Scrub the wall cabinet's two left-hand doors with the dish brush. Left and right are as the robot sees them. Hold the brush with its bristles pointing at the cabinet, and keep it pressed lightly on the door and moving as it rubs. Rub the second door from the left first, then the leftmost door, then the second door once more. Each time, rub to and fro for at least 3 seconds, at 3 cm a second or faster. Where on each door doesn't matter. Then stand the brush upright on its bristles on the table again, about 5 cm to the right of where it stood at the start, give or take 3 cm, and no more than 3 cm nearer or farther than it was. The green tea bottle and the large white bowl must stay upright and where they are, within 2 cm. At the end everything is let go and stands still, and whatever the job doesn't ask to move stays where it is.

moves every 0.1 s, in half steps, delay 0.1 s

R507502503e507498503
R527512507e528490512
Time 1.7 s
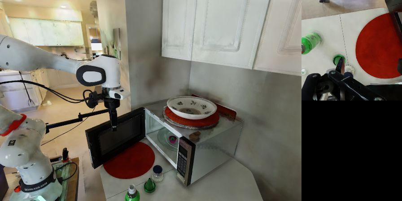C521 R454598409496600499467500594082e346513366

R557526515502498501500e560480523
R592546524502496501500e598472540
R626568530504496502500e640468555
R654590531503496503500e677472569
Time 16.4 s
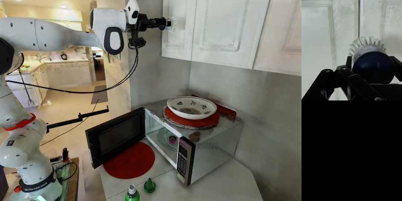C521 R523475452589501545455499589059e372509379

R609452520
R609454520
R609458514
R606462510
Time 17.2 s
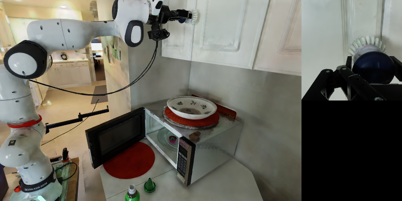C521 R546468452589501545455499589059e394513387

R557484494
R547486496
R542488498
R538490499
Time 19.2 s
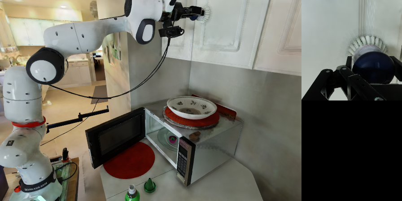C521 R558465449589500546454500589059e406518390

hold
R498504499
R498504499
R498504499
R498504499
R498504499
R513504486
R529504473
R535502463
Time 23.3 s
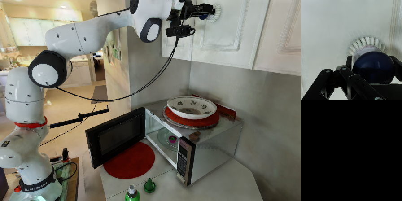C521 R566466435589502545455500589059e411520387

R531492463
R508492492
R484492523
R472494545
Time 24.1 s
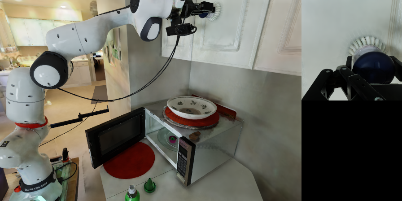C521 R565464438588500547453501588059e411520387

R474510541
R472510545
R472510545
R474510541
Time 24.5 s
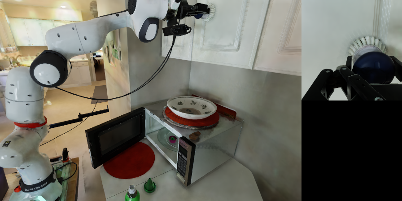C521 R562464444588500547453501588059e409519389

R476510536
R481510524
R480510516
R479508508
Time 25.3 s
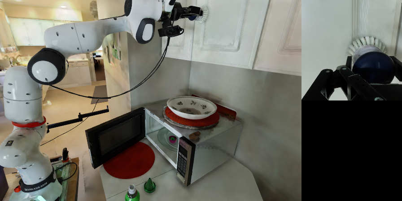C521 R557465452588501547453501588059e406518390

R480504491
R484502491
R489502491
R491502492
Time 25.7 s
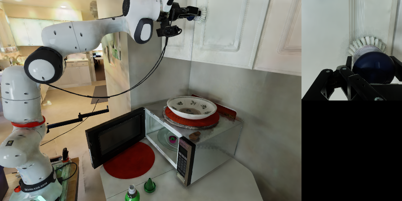C521 R555465452588501547453501588059e404517390

R491502492
R492502494
R493502497
R494500498
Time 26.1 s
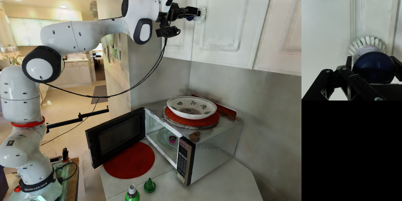C521 R555465451589501546454500589059e403516389

hold
hold
hold
hold
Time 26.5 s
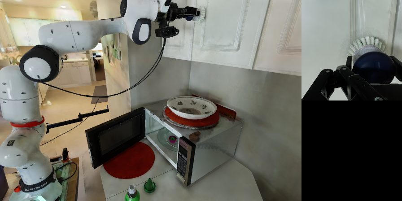C521 R554465451589501545455500589059e402516389

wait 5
R487500521
R470500539
R459500556
R453502565
R453502565
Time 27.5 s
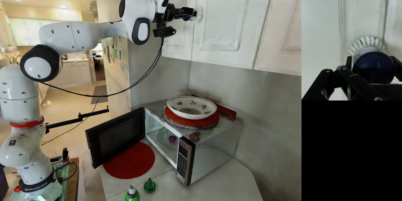C521 R551465455589500546454501589059e401516390

R456504562
R462504560
R467504558
R478502541
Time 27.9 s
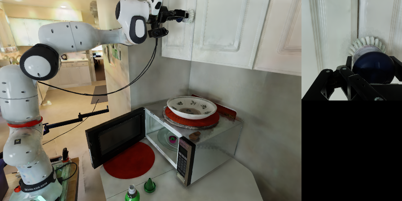C521 R545465467589500546454501589059e399515391

R483502536
R489502532
R491500531
R494500530
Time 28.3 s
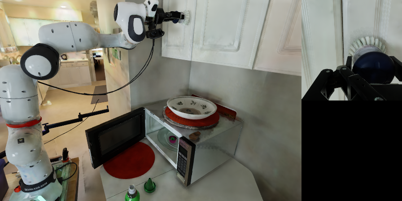C521 R541465475589500546454500589059e398515393

R500498522
R506498518
R510496517
R511496520
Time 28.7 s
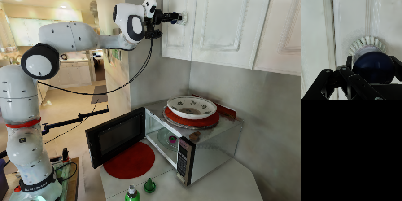C521 R539466478588500547453500588059e398515393

R512494523
R513492525
R513492521
R513490514
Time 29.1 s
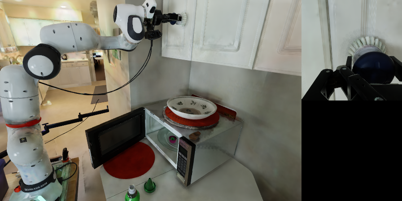C521 R539466480588500547453500588059e399516394

R513492510
R513492505
R513492505
R511492505
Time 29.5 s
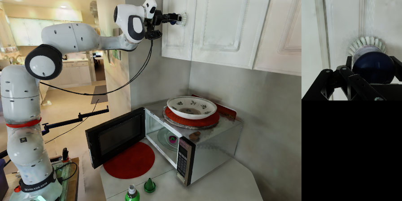C521 R539466481588500547453500588059e399516395

R511492505
R507494503
R506496502
hold
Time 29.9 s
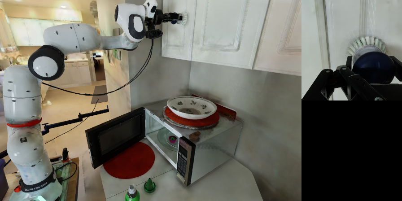C521 R540465482589501546454500589059e401517396

hold
hold
hold
hold
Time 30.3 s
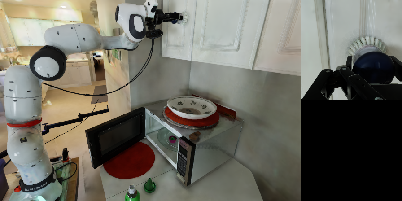C521 R541465482589500545455500589059e401517397

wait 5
R497502518
R496502540
R491500553
R487498555
R486496553
R487494547
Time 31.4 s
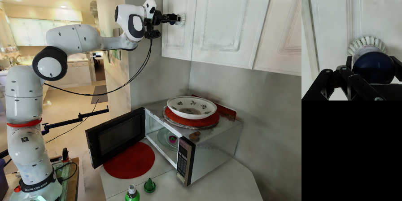C521 R538466489589502546454499589059e402518399

R488494545
R486494544
R486494544
R486496544
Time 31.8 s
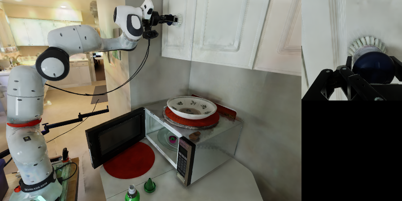C521 R535466495589502546454499589059e402519401

R488496545
R488496545
R497496507
R508494471
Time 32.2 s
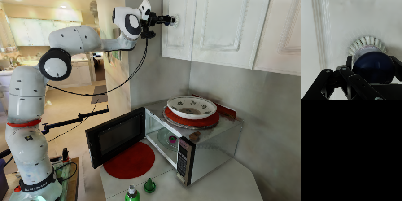C521 R532466501589502547454499589059e402520404

R519496450
R522496442
R522502444
R519508450
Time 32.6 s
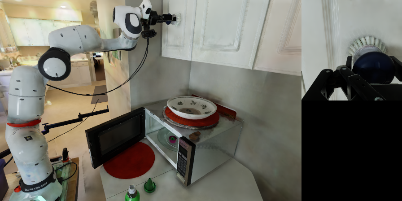C521 R534464497590501545455499590059e402520403

R518512453496496498490
R517512455496496498490
R516512457496494498490
R516512457496494498490
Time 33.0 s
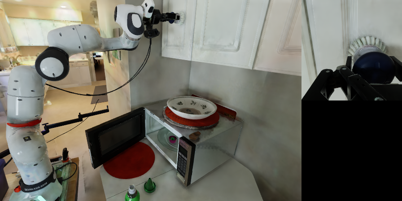C521 R538464489590500544456499590059e402519400

R517512455496496498490
R517512455
R505512493
R494512530
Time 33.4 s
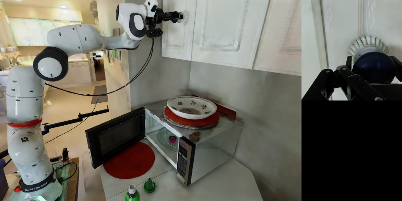C521 R542464483590500544456499590059e403519399

R483512551496496498490
R479512560
R480510557
R483506549
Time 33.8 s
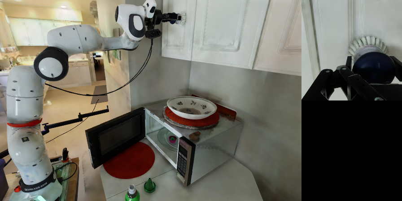C521 R539465488589500546454500589059e402519400

R488502545
R488498545
R488498545
R487498547
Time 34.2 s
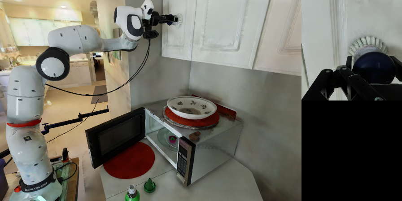C521 R536466495589501546454500589059e402519402

R487498547
R487498547
R498496510
R508496471
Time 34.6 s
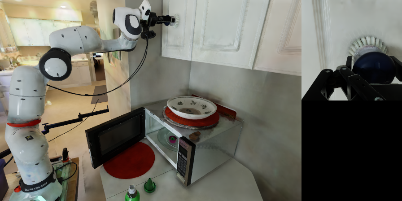C521 R532466501589501546454500589059e402520404

R519496450
R522498442
R523502445
R521508450
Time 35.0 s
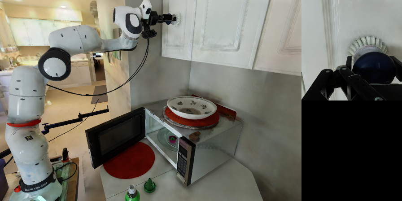C521 R535464496590500544456499590059e402520403

R520512454
R517514455496494500490
R519514451496494500490
R519512451496496500490
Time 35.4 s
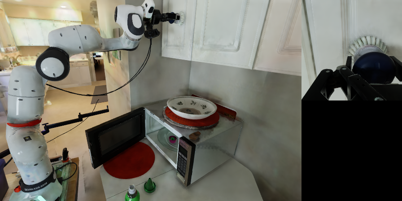C521 R539464489590500544456499590059e403519401

R517512455
R514512462
R509512473
R501512477
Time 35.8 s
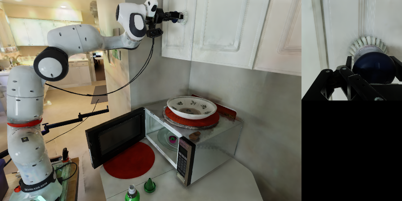C521 R542464483590500544456499590059e403519399

R493512480
R490512478
R486512477
R483510478498494499490
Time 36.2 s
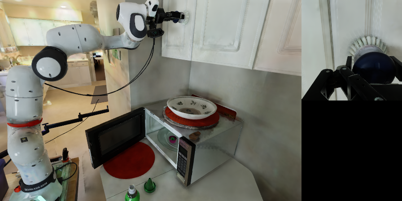C521 R543464480590500544456499590059e402518398

R481508483498494499490
R481506488498494499490
R483506495497494497490
R484506497497496497490
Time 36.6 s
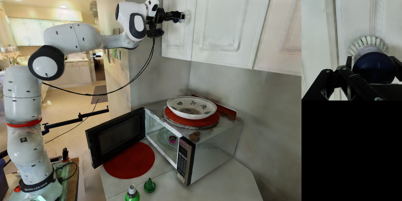C521 R542464478590501544456499590059e401517396

R487508499
R487508499
R488506497
R490504498
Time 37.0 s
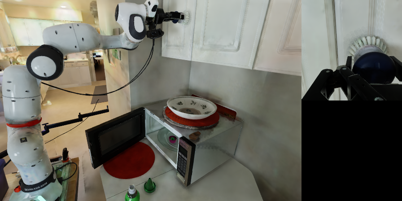C521 R542465478589500545455499589059e401517395

R495502496
hold
hold
hold
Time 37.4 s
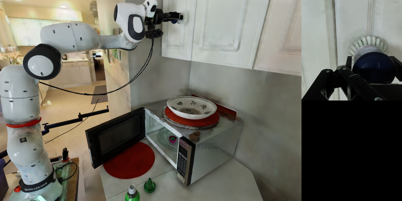C521 R540465478589500546454500589059e399516394

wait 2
R503498503
R503498503
R503498503
R504498502
R504498502
R509498478
R515496454
R524498434
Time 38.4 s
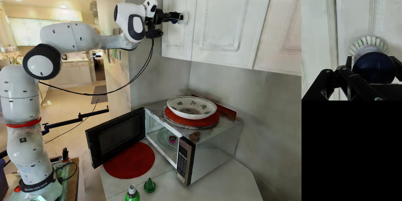C521 R541465476589500545455501589059e399516394

R526500424
R528504425
R526504428
R526504433
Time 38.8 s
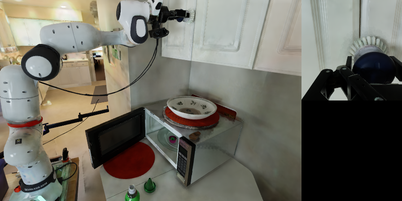C521 R547465465590499544456500590059e400516392

R526504439
R518504458
R517502466
R517502475
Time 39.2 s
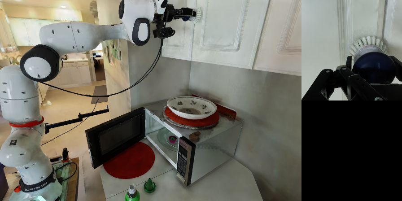C521 R551465455590499544456500590059e401516390

R518500477
R519500480
R515498489
R518498494
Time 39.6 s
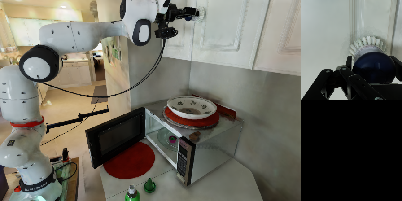C521 R554465451590499544456500590059e402516389

R518498499
R522498500
R522498499
R525498498
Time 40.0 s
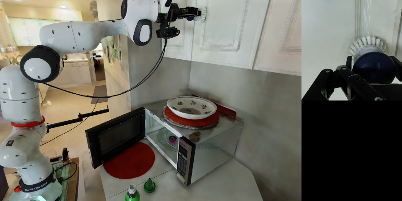C521 R555465449590499544456500590059e402516389

R522496500
R516496504
R512496507
R507496509
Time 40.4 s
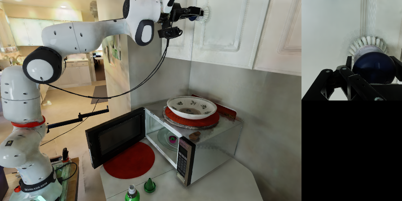C521 R557466447590499544456500590059e404517389

R507496509
R505496509
R506496507
R505498504
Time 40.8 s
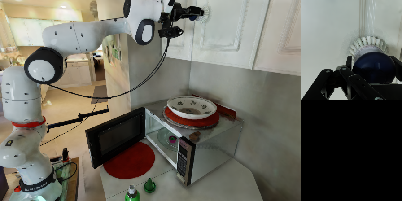C521 R558465448589500545455500589059e405517389

R503500503
hold
hold
hold
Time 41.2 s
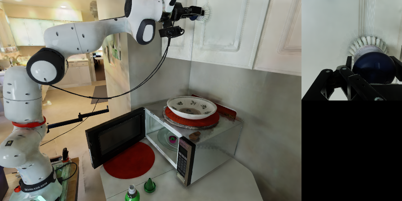C521 R558465449589500545455500589059e406518390

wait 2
R514500487
R531500474
R536500461
R536498457
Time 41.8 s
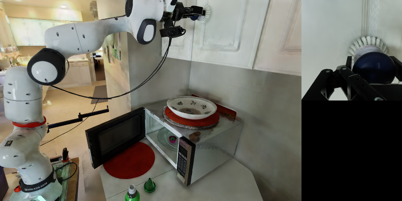C521 R560465447589500546454500589059e407518389

R532498459
R529498462
R527500466
R528502464
